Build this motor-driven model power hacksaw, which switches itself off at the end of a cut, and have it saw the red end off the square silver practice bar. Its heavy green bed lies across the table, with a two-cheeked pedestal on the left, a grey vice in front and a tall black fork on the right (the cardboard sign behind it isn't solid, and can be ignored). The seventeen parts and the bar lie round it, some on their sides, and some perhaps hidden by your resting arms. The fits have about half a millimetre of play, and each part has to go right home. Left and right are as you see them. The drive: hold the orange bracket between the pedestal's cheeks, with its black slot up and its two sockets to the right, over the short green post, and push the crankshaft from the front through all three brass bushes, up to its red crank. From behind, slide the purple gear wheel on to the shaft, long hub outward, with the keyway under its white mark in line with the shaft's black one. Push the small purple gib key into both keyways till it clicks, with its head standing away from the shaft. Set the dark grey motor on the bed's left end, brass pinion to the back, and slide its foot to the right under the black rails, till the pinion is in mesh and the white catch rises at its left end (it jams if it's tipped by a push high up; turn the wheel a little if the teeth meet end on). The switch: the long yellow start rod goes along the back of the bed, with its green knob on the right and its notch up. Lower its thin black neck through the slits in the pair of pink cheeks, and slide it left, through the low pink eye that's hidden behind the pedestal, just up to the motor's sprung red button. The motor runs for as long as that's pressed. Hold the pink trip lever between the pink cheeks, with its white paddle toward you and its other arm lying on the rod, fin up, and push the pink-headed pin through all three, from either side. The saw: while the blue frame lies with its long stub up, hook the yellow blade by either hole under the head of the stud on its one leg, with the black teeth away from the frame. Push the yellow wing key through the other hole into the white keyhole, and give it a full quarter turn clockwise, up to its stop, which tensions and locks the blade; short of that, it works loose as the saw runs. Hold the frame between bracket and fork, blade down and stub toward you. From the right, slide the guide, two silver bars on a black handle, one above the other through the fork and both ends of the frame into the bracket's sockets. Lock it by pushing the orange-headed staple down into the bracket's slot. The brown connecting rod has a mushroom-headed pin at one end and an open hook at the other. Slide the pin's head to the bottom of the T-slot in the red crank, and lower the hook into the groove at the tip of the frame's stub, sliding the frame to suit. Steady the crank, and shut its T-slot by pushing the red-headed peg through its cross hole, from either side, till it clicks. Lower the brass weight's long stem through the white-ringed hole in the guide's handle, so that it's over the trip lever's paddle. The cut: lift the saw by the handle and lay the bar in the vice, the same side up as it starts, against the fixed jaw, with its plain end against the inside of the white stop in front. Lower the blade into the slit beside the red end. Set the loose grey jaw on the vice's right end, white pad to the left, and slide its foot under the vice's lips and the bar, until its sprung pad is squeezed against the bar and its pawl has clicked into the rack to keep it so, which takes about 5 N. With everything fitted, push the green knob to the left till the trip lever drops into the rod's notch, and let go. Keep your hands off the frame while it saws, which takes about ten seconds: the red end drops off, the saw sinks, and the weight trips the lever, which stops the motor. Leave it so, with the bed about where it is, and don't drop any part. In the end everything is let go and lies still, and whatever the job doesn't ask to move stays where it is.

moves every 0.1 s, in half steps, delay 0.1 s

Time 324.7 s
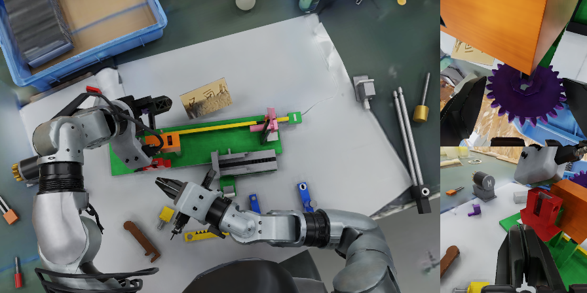C580 R466682267413521545546499589000e553675244 L464684302537583542412545487076e447636243

R501502511
R501502511
R501500513
R500502515
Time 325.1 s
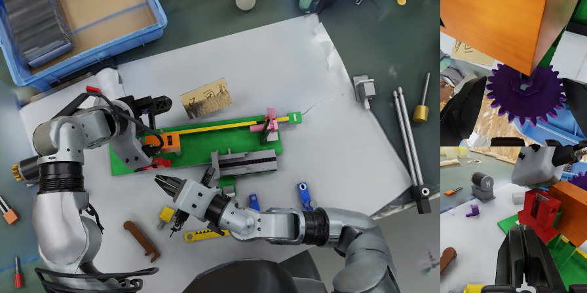C580 R466682268413521545546498589000e553674245 L464684302536583542412545487076e447636243

R501502513
R501502511
R501502511
R501502513
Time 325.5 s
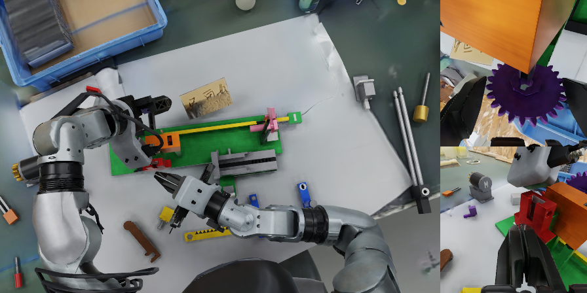C580 R466682270413521545545498589000e552674245 L464684302536583542411544487076e447636243

R500502515
R500502515
R501502511
R500500508
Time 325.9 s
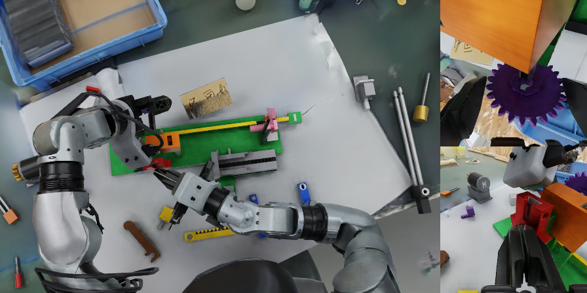C580 R466682271413521545545498589000e552674246 L464684302536583542411544487076e447636243

R502500507
R502500507
R502502507
R502502507
R502502507
R502502507
R502502507
R502500507
R502500507
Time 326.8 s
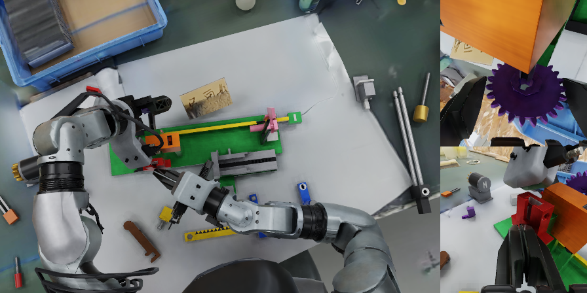C580 R465682271413521544545499589000e552674246 L464684302536583542411544487076e447636243

R500500500500500500500
hold
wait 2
L500498500497502495490
L502498501492502491490
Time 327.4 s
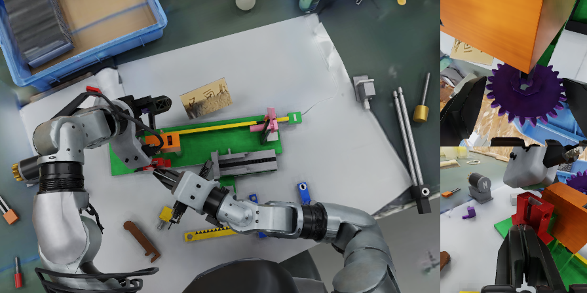C580 R465682271413521544545500589000e552674246 L464684302536583542411545488076e447636244

L499502498491500493490
L485508494494496500490
L483506493
L495504496
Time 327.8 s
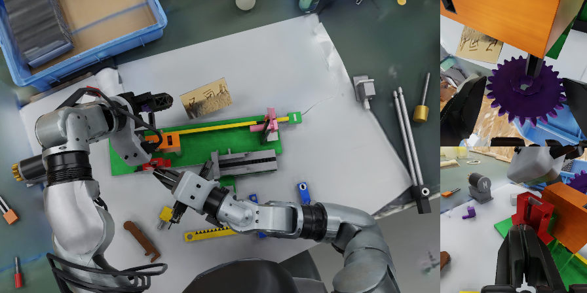C580 R465682271413521544545500589000e552674246 L464683303539583540413547487076e452635247

L501504498
hold
L499504498
L499504498
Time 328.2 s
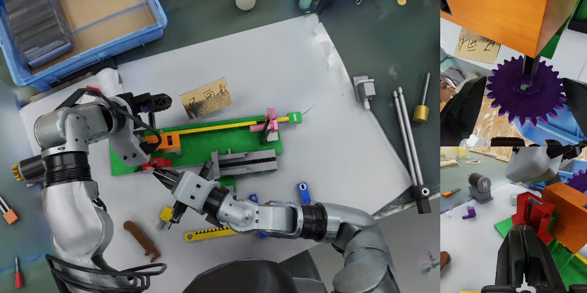C580 R465682271413521544545500589000e552674246 L464684302539583539412547487076e452634246

L499504498
L499504498
L499504498
L499504498
L499504498
L499504498
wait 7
L501498498
L503498497
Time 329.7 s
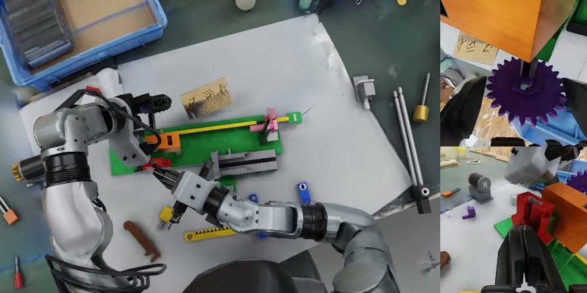C580 R465682271413521544545500589000e552674246 L464684302539583539413547487076e451635246

L504498495
L508498494
L506496493
L508496494
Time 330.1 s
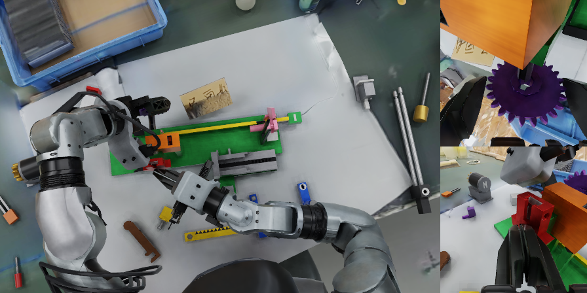C580 R465682271413521544545500589000e552674246 L463684301538584539413546486076e449635244

L507496496
L506498493
L504498493
L505498491
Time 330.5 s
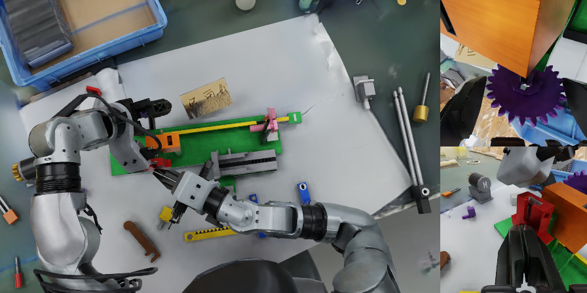C580 R465682271413521544545500589000e552674246 L464684300539583539413547487076e446636243

L505498491
L502498492
L504498493
L504498493
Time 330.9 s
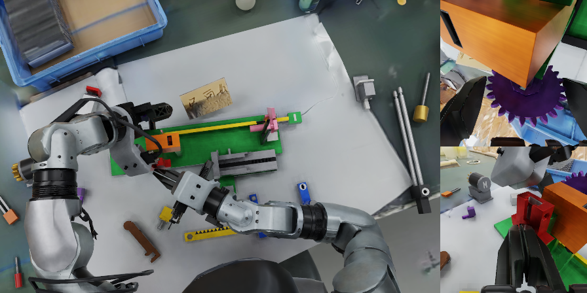C580 R465682271413521544545500589000e552674246 L464684298539584539413547487076e444637241

L504498493
L502498492
L504498493
L504498493
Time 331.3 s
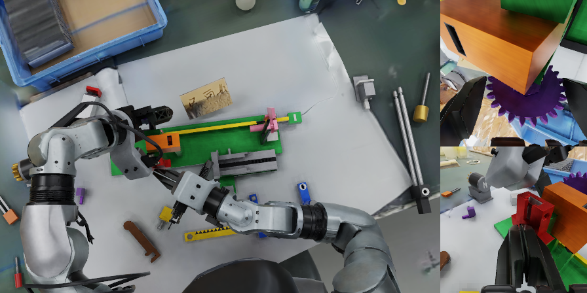C580 R465682271413521544545500589000e552674246 L465684297539583539413547487076e442637239

L502498492
L503498490
L503498490
L503498488
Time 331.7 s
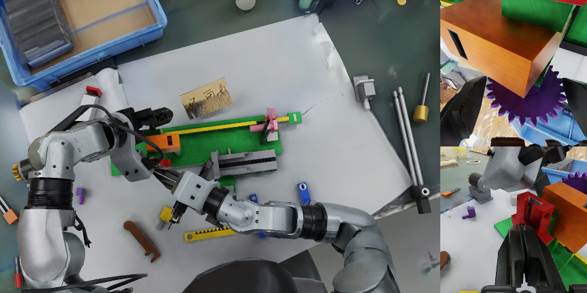C580 R465682271413521544545500589000e552674246 L465684296538583540413547486076e441638238

L503498488
L500500500500500500490
L500500500
hold
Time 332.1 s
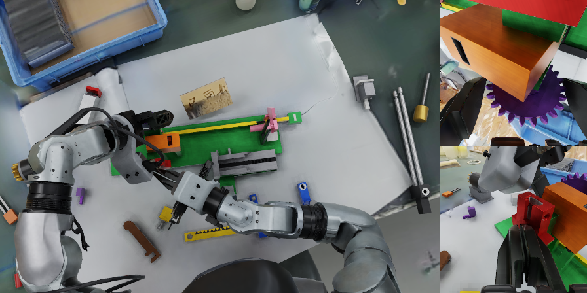C580 R465682271413521544545500589000e552674246 L465684295538583540413547486076e440638237

hold
hold
L499500502
L498500501500504500490
hold
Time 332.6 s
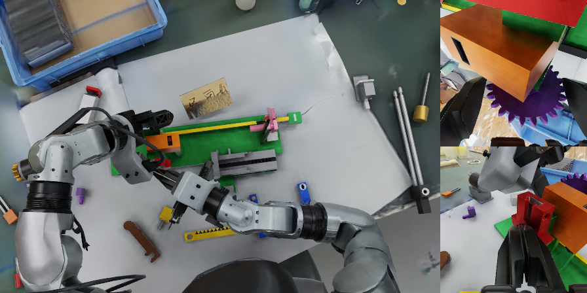C580 R465682271413521544545500589000e552674246 L465684295539583540413547487076e440638237

hold
hold
hold
hold
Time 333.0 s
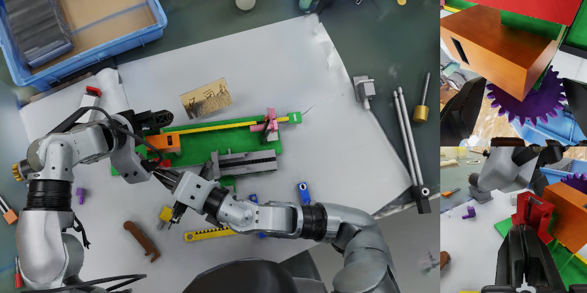C580 R465682271413521544545500589000e552674246 L465684295540583539413548488076e440638237

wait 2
L501500498
L501500496
L500500494
L500500492
L501500490
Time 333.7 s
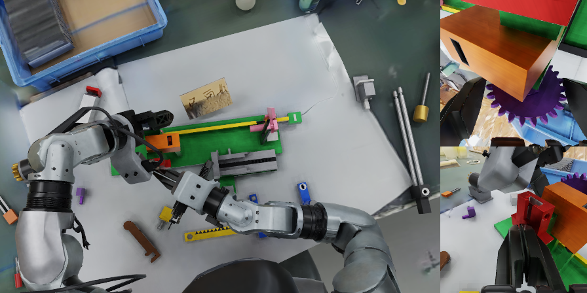C580 R465682271413521544545500589000e552674246 L465684295539583540412546488076e440638237

L501500488
L500500500500500500490
L500500500
hold
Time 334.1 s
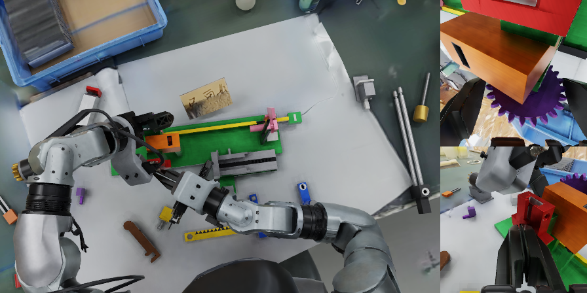C580 R465682271413521544545500589000e552674246 L465684295538583540412546488076e439638236

hold
hold
L499500502
L499502502496498499490
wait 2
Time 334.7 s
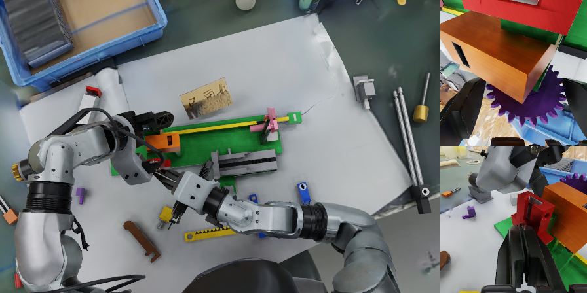C580 R465682271413521544545500589000e552674246 L465684295538584539412546488076e440638237

hold
hold
hold
hold
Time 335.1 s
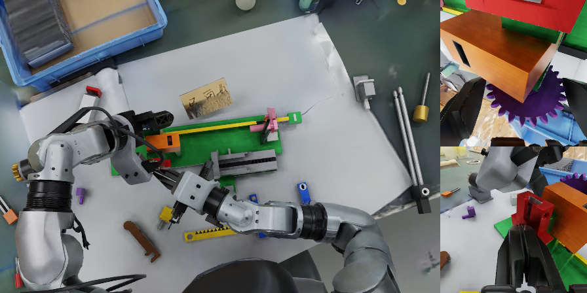C580 R465682271413521544545500589000e552674246 L465684295539584539412546487076e440638237

L501500498
L502500494
L502500492
L500500492
L503500488
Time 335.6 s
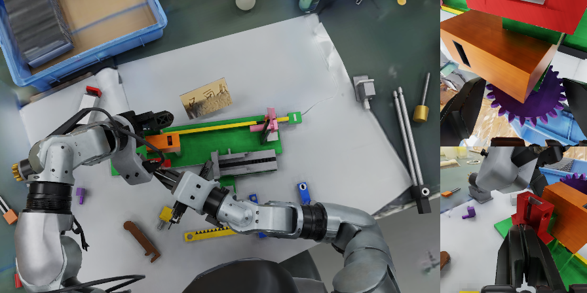C580 R465682271413521544545500589000e552674246 L465684295538584540412546486076e439638236

L502500486
L504500485
L503500488
L503500488
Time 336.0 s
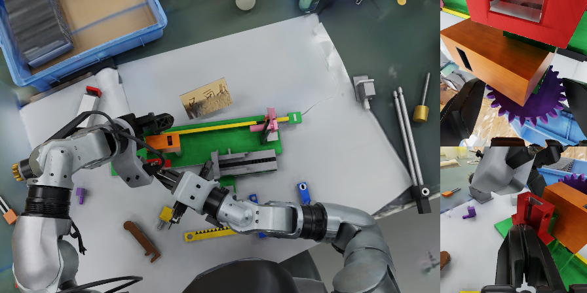C580 R465682271413521544545500589000e552674246 L465684293538584540412546486076e438638235

L504500487
L504500485
L504500487
L503500490
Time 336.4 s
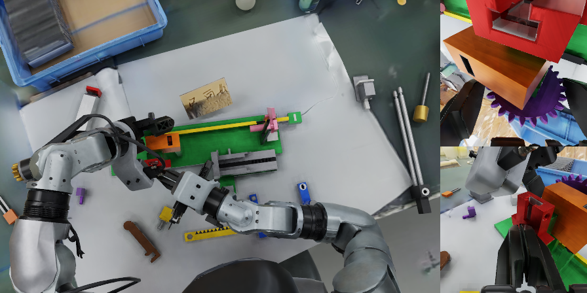C580 R465682271413521544545500589000e552674246 L465684292538584540412546486076e438638234

L502500494
L502500494
L502500494
L502500494
L502500494
L502500494
L502500494
L502500494
L502500494
L502500494
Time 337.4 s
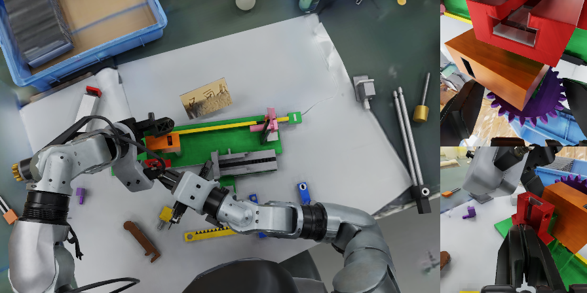C580 R465682271413521544545500589000e552674246 L465684292537584540412546486076e437638234

L502500494
L502500494
L500500500500500500490
hold
L499500502
L501500502
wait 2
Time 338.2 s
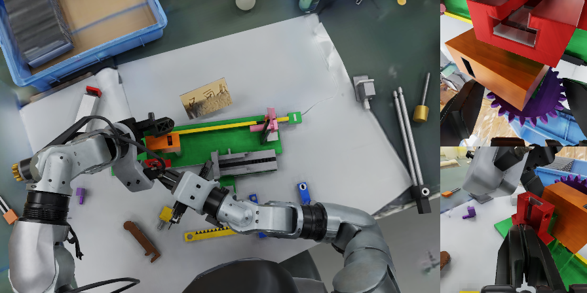C580 R465682271413521544545500589000e552674246 L465684292538584540412546486076e437638233

hold
L501500502500500500514
L501500502500500500506
L501500502500500500505
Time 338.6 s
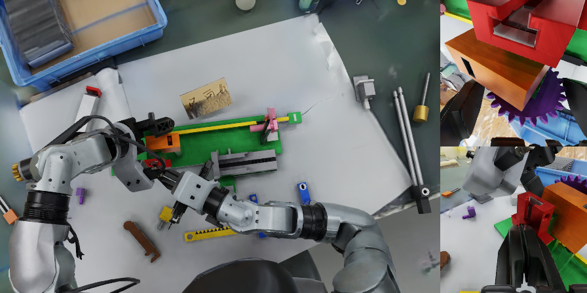C580 R465682271413521544545500589000e552674246 L465684291538584539412546486080e437638234

L501498504
L501498504
L501498504
L501498504
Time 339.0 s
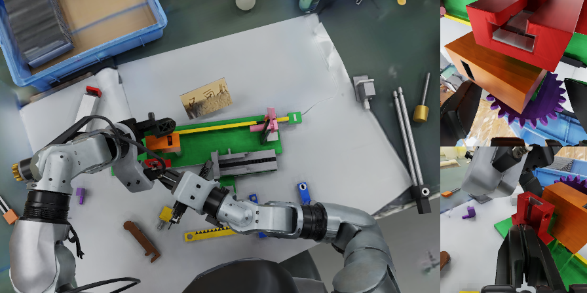C580 R465682271413521544545500589000e552674246 L465684291538584539412546486081e437638234

L501498504
L501498504
L501498504
L501498504
L499498502
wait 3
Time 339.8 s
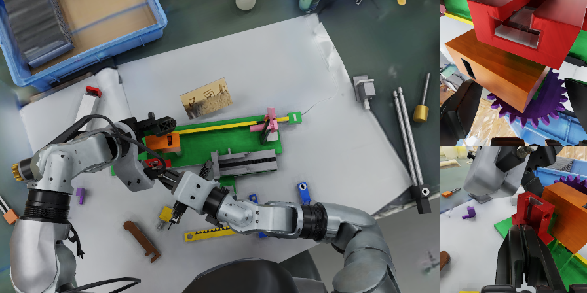C580 R465682271413521544545500589000e552674246 L465684292538584539412546486081e437638234

L493486494
L487472486
L487464482
L489462480
L491460481
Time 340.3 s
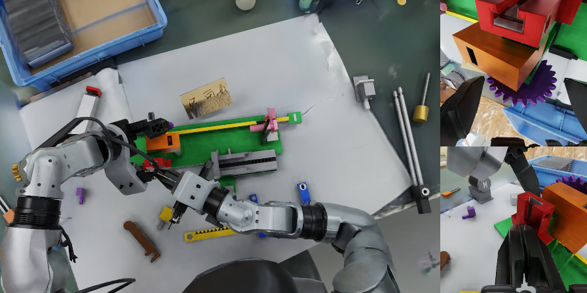C580 R465682271413521544545500589000e552674246 L462680290536584540412545485081e436636232

L491460481
L498474487
L502488492
L505496497
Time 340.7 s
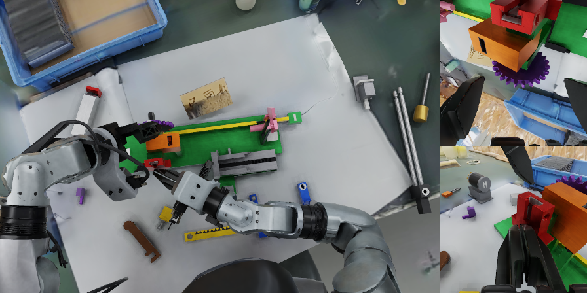C580 R465682271413521544545500589000e552674246 L460674287537584540412545485081e434633229

L502496499
L502496501
L502496501
L502496501
L504496501
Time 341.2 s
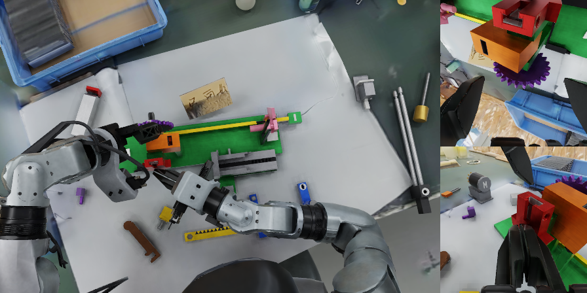C580 R465682271413521544545500589000e552674246 L460674287537584539412545486081e434633229

L504498501
L504496501
L502498501
hold
L502496501
L502496501
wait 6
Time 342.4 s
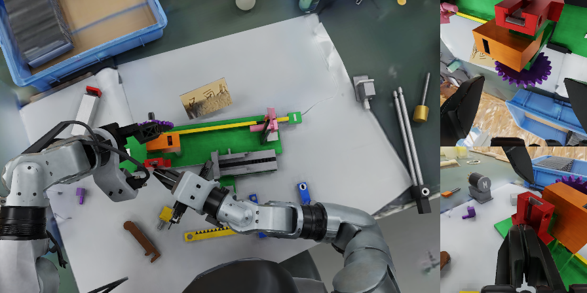C580 R465682271413521544545500589000e552674246 L461674287537584540412546486081e434633229

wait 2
L500502500500500500460
L500502500500500500460
L500502500500500500460
L500502500500500500479
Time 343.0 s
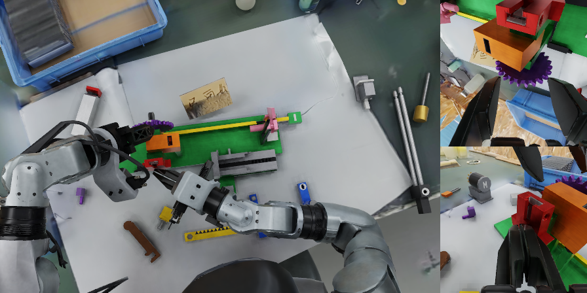C580 R465682271413521544545500589000e552674246 L461674287538584540412546486041e434633229

L500502500500500500491
hold
hold
hold
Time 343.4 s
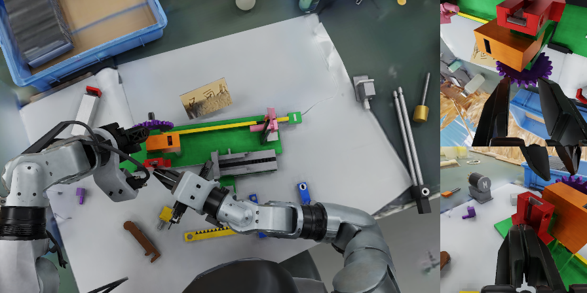C580 R465682271413521544545500589000e552674246 L461674287538584540412546486026e434632228

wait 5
L471482492504502509500e495484488
L414446467508502529500e486456461
L367418435510498546500e481436434
L382434426503496540500e485448435
L442476450496500522500e495476465
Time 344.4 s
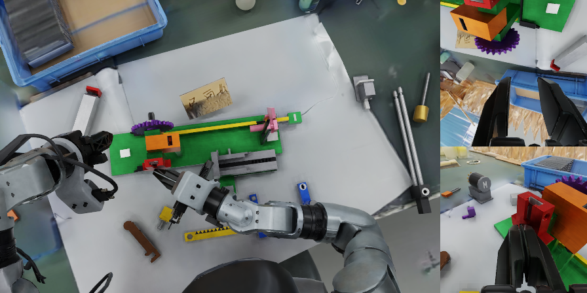C580 R465682271413521544545500589000e552674246 L444662281521585547406531487026e432626222

L485506479492502506500
L496510493
L497504497
L499504498
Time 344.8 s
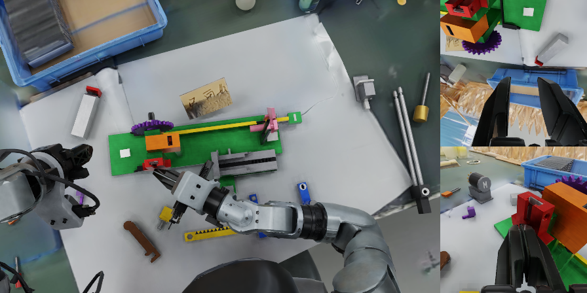C580 R465682271413521544545500589000e552674246 L440660277517587546404525487026e431623218

L499504498
hold
hold
hold
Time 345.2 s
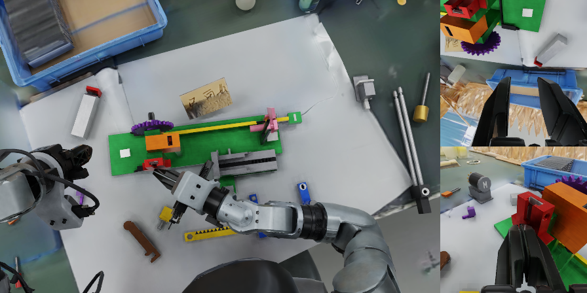C580 R465682271413521544545500589000e552674246 L440661277517588545404525487026e432623218

hold
L498504499e500502500
L490518497499498504500e497506497
L479538494498496506500e494514492
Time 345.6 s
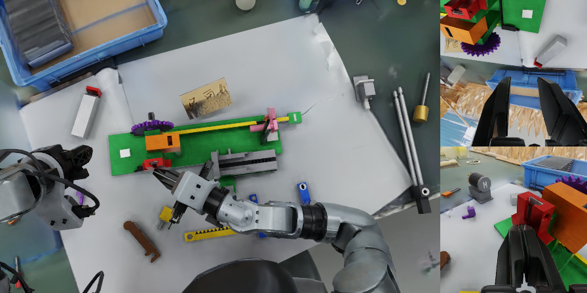C580 R465682271413521544545500589000e552674246 L440661277517588545404525486026e431624218

L467556493497494510500e492520485
L460566488499494512500e490522483
L454570485499498516500e492524477
L452572480503502520500e491524473
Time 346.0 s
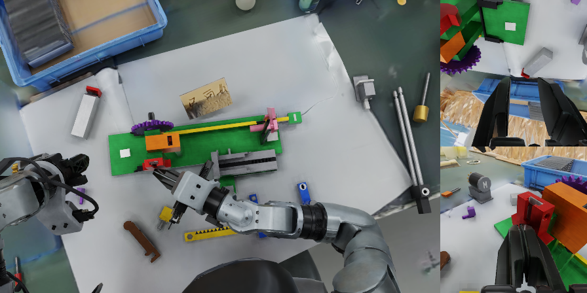C580 R465682271413521544545500589000e552674246 L434674273510590542404520482026e430628215

L457568477504508522500e492522469
L462562474506514523500e495518467
L472552475506522523500e497512468
L478544475505526520500e498508470
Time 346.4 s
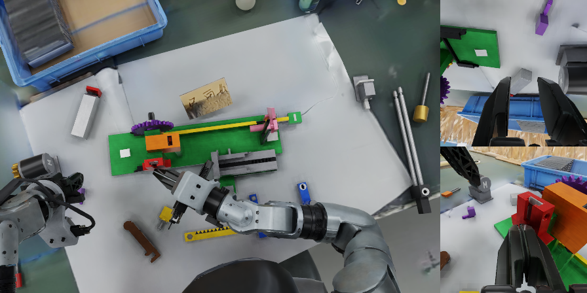C580 R465682271413521544545500589000e552674246 L427688267503591541401509488026e429631209

L488536476503528518500e499506473
L495528476504526516500e499504475
L497518480503524511500e500500479
L498506491504516509500e499498487
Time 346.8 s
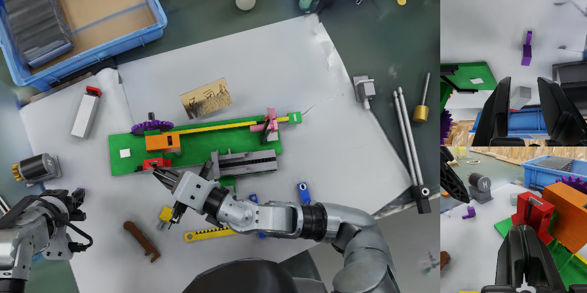C580 R465682271413521544545500589000e552674246 L427694262503591541400503501026e428633205

L496500499502508507500e500500494
L495500496
L492498498
L494500498
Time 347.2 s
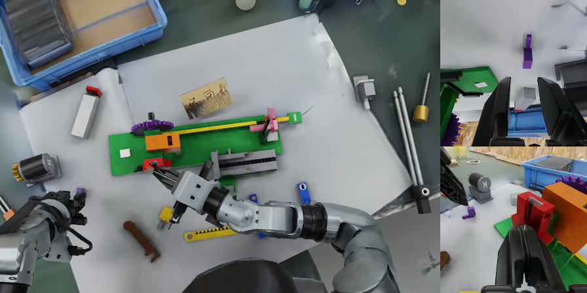C580 R465682271413521544545500589000e552674246 L427694262503590543400501507026e428633204

L493500496
L493502496
L493502496
L493502496
L493502496
L493500496
L493500496
L493500496
L493500496
L493500496
L493500496
L495502496
L496502499
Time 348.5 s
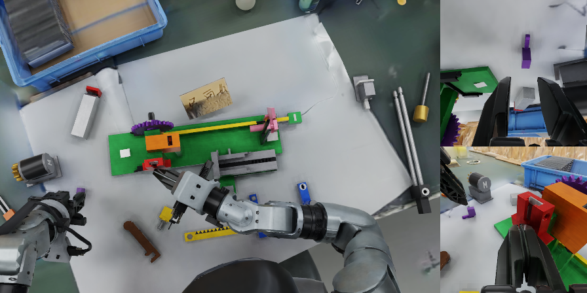C580 R465682271413521544545500589000e552674246 L427694262503591542400500507026e428633204

hold
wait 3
L500504500
L499506502
L501506504
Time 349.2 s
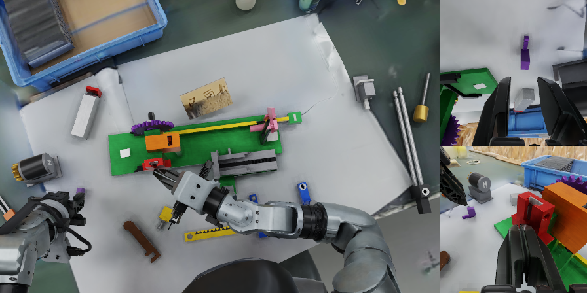C580 R465682271413521544545500589000e552674246 L427694262502591542400499507026e428633204

L500508506
L499508504
L499508504
L499510504
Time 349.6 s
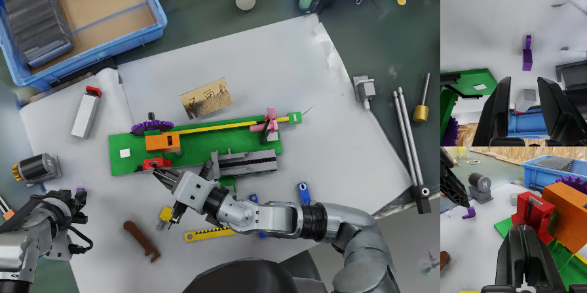C580 R465682271413521544545500589000e552674246 L427695263503591542400500507026e428634205

L499510504
L498510501
L498510501
L500508500
